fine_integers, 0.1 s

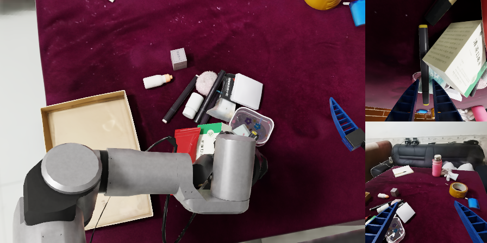R 344 -307 255, 93 28 -24, 29 -96 -3, 102. L 313 -104 62, 28 -25 -93, 75 66 5, 24. Camera 166 64 1010, 24 -5 -97, -20 -98 0
34416,-30656,25480,-23085,-3075,-17920,10220,31317,-10444,6213,11426,25192,-1622,2383

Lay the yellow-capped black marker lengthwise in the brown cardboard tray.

34416,-30656,25480,-23085,-3075,-17920,10220,31391,-10649,5480,11458,25200,-1630,2284
